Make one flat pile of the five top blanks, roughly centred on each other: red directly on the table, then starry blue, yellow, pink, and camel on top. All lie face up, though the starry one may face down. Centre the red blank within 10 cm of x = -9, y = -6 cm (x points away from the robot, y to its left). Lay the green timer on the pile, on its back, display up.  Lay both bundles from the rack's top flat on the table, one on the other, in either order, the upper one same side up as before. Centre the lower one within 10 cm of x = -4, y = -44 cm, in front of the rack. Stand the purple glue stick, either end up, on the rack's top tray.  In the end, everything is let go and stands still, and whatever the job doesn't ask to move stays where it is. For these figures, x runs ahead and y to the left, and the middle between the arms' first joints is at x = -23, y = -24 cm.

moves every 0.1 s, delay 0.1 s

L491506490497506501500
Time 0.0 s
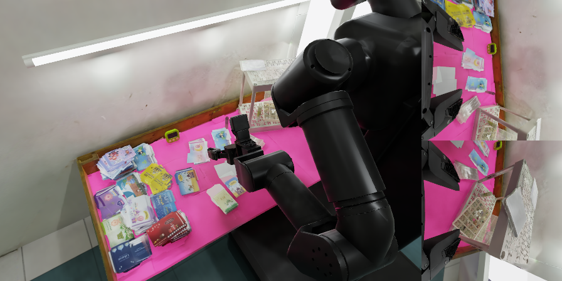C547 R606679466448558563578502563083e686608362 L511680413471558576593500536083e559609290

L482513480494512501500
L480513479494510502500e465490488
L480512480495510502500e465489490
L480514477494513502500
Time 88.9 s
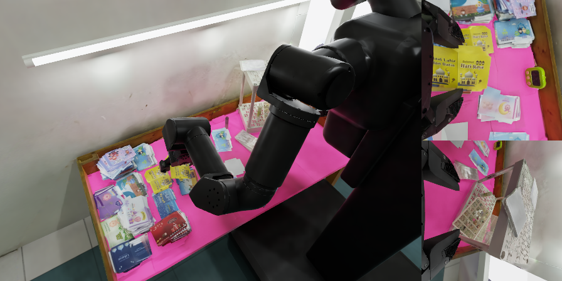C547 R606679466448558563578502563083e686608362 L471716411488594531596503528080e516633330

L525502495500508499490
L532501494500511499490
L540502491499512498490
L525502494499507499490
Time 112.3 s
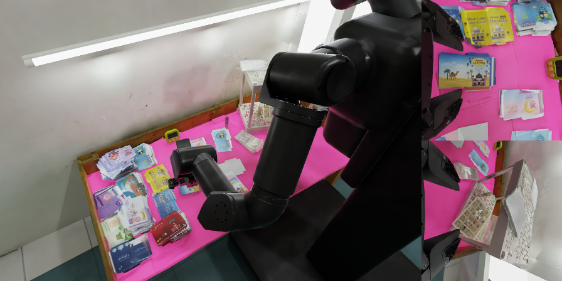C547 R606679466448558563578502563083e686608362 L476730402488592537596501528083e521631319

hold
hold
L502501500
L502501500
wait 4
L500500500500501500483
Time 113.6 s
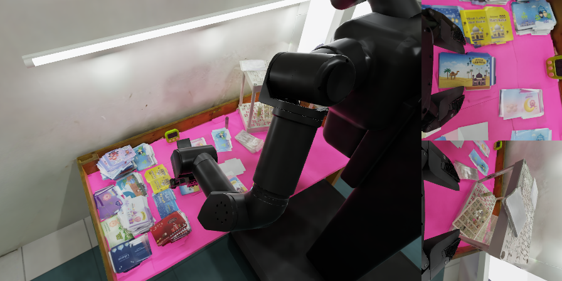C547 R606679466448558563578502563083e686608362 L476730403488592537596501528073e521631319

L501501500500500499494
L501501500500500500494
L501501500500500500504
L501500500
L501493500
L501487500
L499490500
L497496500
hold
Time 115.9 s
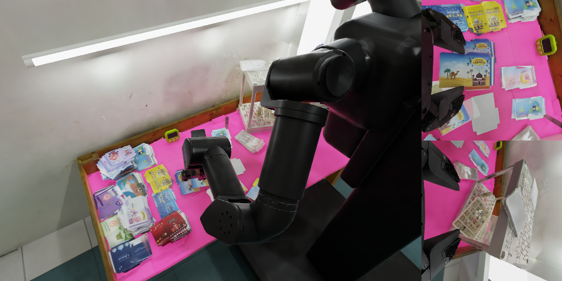C547 R606679466448558563578502563083e686608362 L491716401494592539599501513072e522625309

L532502493500512499500
L531502493500512500500
L534500495501513501500
L533502493500511500500
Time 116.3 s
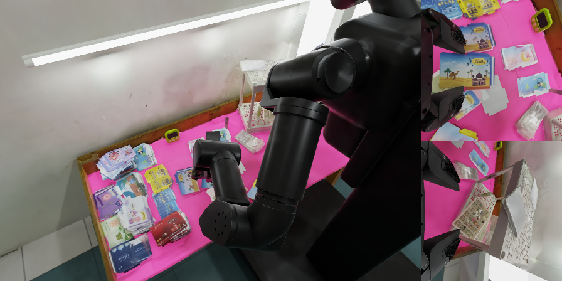C547 R606679466448558563578502563083e686608362 L505716399501591541600501495072e520620304

L532502493500512500500
L534500494500514500500
L532501494500512499500
L532501494500511500500
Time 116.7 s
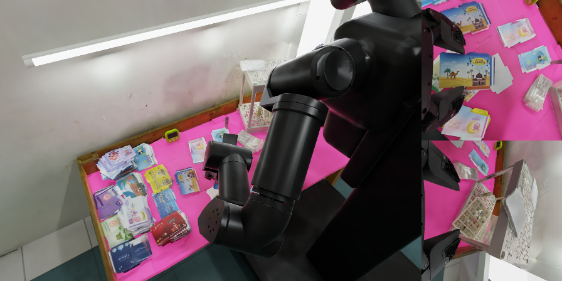C547 R606679466448558563578502563083e686608362 L516716397507591540598501480072e517616301

L535500493500513500500
L532500495501512499500
L530501495501512500500
L535501493500513500500
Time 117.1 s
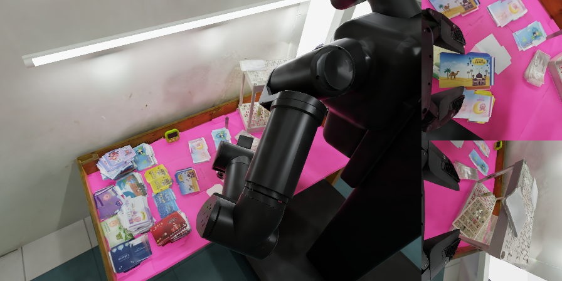C547 R606679466448558563578502563083e686608362 L529716395514591539592502462072e514614301

L532499495500511499500
L531501496501512500500
L533503496501514500500
L530503495500512499500
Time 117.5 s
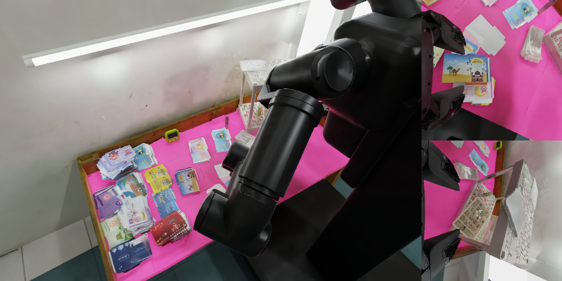C547 R606679466448558563578502563083e686608362 L543717392521591536584502446068e512614302

L519509498501506500500
L513515498
L500500500
L500500500
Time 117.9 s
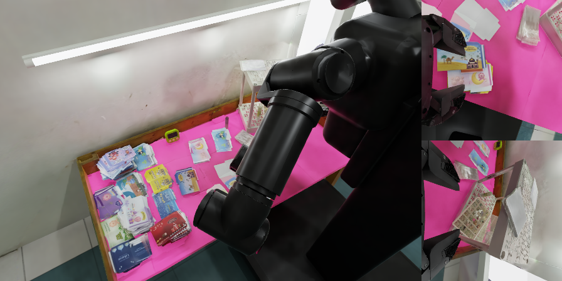C547 R606679466448558563578502563083e686608362 L547720391523591536581502441066e511615304

L500503501
L504504498
hold
hold
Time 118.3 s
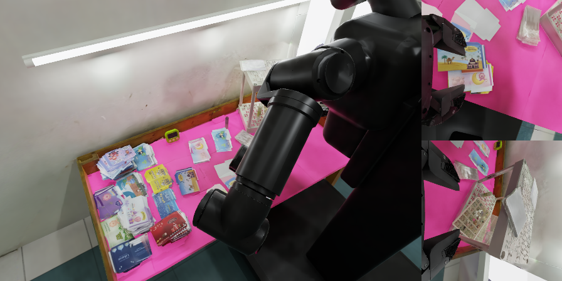C547 R606679466448558563578502563083e686608362 L547720391523591536581502441066e511615304

hold
L493502506497497496517
L486505510495495492517
L484503511497496495514
L487503509497497496506
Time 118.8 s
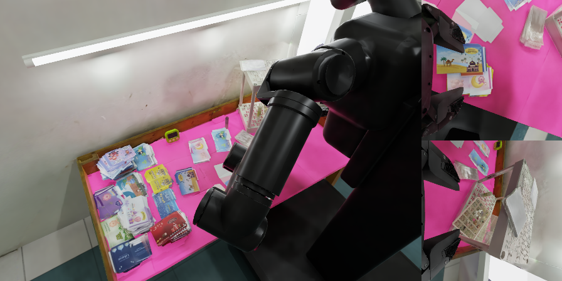C547 R606679466448558563578502563083e686608362 L544721393528590533583494444079e511617306

L491505507496496494500
L488505509497496495500
L492503506498498497500
L496504503
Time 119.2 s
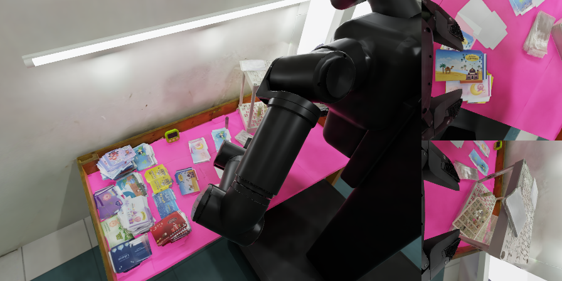C547 R606679466448558563578502563083e686608362 L541723396533590529585486449083e510619309

L499506501
L500507500
L500507501
L500507500
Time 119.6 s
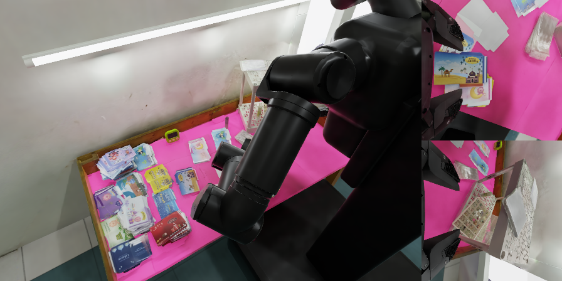C547 R606679466448558563578502563083e686608362 L540725397533590529585485449083e510620310

L500505500
L500502500
hold
hold
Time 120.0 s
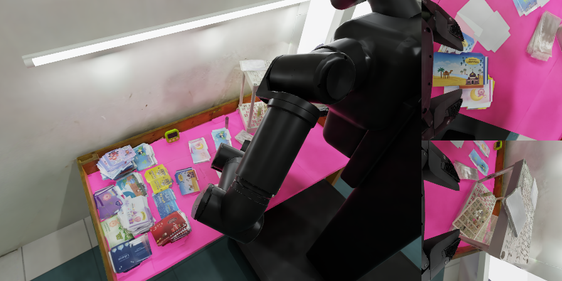C547 R606679466448558563578502563083e686608362 L540727397533590529585485449083e511621311

hold
L501503500
L501506500
L501505500
L501504500
L500505500
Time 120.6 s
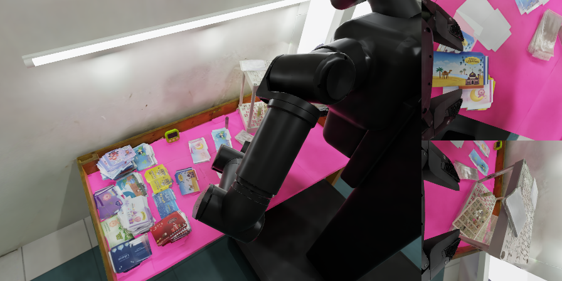C547 R606679466448558563578502563083e686608362 L540729397533590529585485449083e511622312

L500504500
L500502500
hold
hold
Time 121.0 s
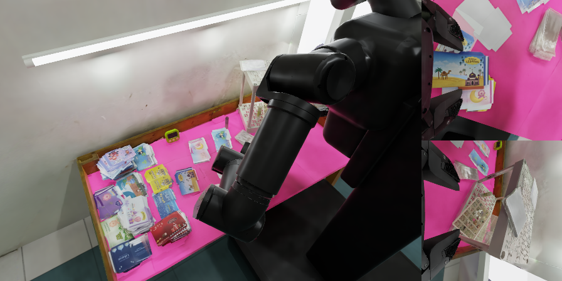C547 R606679466448558563578502563083e686608362 L540730397533590529585485449083e512622312

hold
hold
hold
L500501500
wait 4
L500500500500500499481
L500500500500500499481
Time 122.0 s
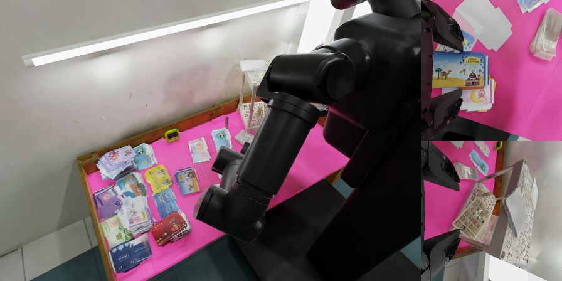C547 R606679466448558563578502563083e686608362 L540730397534589529585485449082e512622312

L499500500500499500484
L501500498499499500491
L501500497499500500492
L501500497499500500492
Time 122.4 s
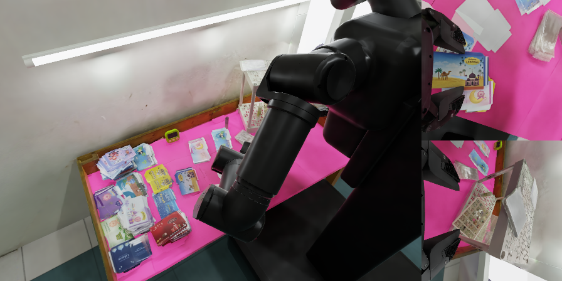C547 R606679466448558563578502563083e686608362 L540730397533590530585485449073e512622312

L501501498
L501501498
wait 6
L501500499
L501498499
L501496499
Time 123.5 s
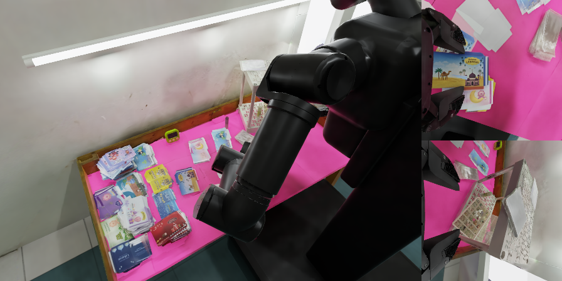C547 R606679466448558563578502563083e686608362 L540730397533590529585485449073e511622312

L500490500
L498484502
L497488503
L498495503
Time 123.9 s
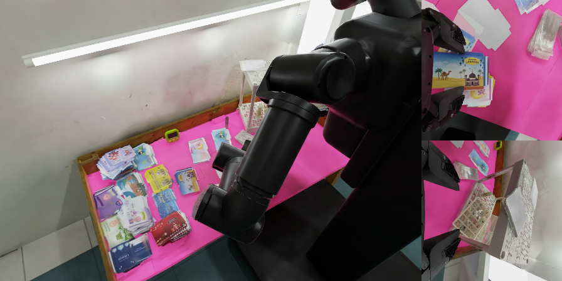C547 R606679466448558563578502563083e686608362 L540726396534590528585484450073e511621311

L499498502
L499498503
L499498503
L499498503
L498498503
L498499502
L499499502
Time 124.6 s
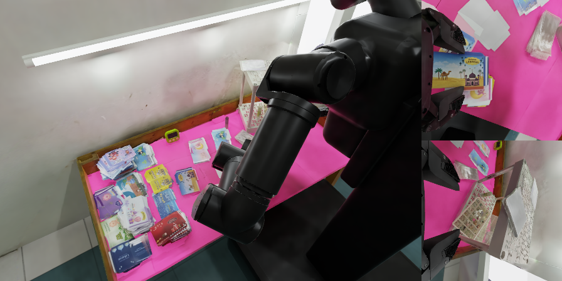C547 R606679466448558563578502563083e686608362 L540726396533590529585484450073e511621311

hold
hold
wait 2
L507500498502502502490
L515501497504503504490
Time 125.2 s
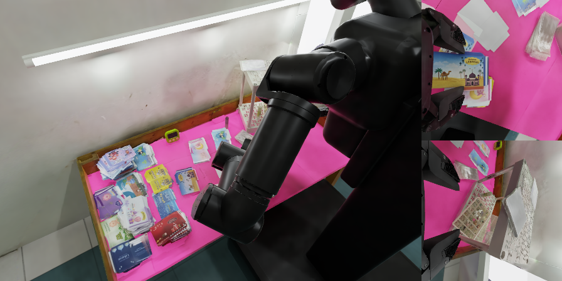C547 R606679466448558563578502563083e686608362 L540725397533590529585486449073e511621310

L521501495504503504490
L521501495503503504490
L521500496504503504490
L520500496503503504490
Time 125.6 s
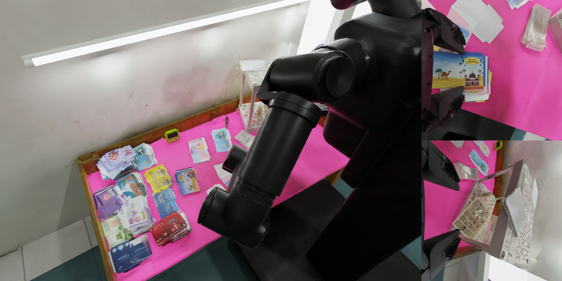C547 R606679466448558563578502563083e686608362 L546726396528590533583495445073e513620308

L514501496502502502490
L511500499502502502490
L509501498502502503490
L512500498
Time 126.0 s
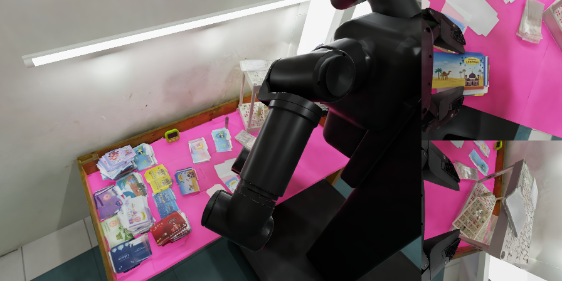C547 R606679466448558563578502563083e686608362 L551726395524590536581501442073e515620307

L510500498501501501490
L506500499
L504503499
L502505500
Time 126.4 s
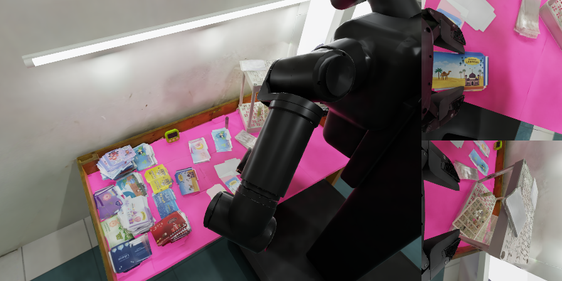C547 R606679466448558563578502563083e686608362 L554726394524590536581502441073e516621307

L501505500
L500504501
L500503501501500501514
L500501501501500501511
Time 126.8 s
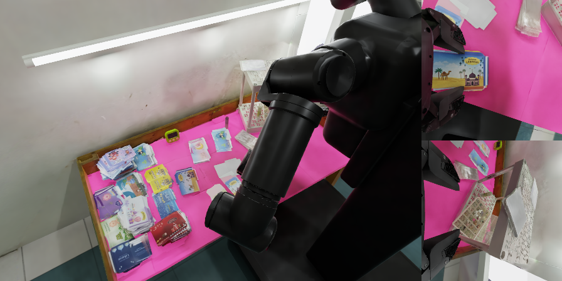C547 R606679466448558563578502563083e686608362 L554728394523590537581503441074e517621307

L501501500500500500509
L501501500500500500505
hold
hold
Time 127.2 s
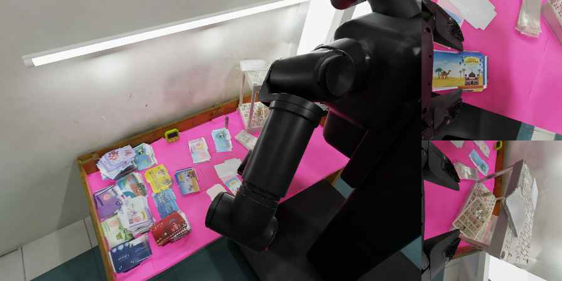C547 R606679466448558563578502563083e686608362 L554728394523590537581503441083e516621307

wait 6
L491480506
L482460512
L472468519503496500500
L470486519504492499500
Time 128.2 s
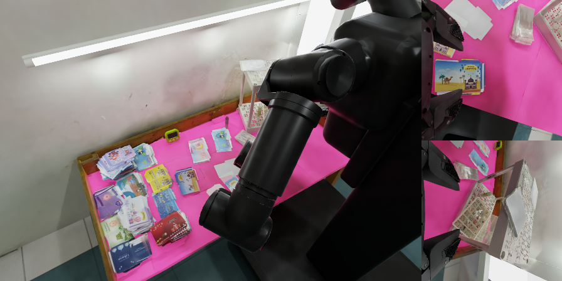C547 R606679466448558563578502563083e686608362 L549719398523590538581504442083e514619306

L469494516504490499500
L468497518504490500500
L468499518504490499500
L468500520504490499500
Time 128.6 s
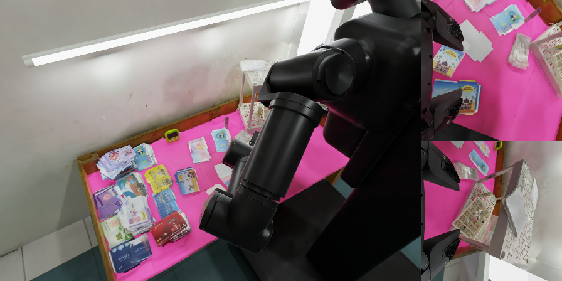C547 R606679466448558563578502563083e686608362 L536716407518586547589506455083e514619305

L477500513503493500500
L478499514503493500500
L473499517504491499500
L468499520505490499500
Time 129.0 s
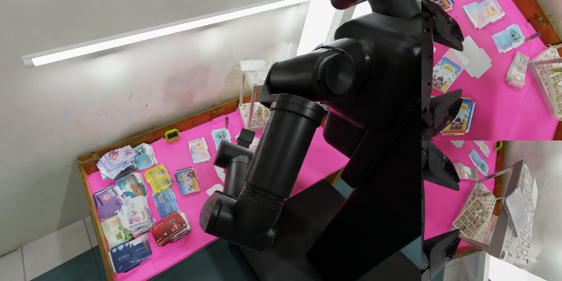C547 R606679466448558563578502563083e686608362 L527716412514584552593507464083e516620306

L477499514503493500500
L478499514503493500500
L473499518504491499500
L467499520504490499500
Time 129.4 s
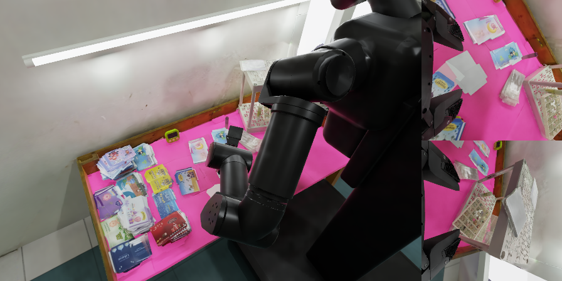C547 R606679466448558563578502563083e686608362 L517716419508581558597508476083e518623308

L477498514503493499500
L477498515503493500500
L473499518504491499500
L468498521505490499500
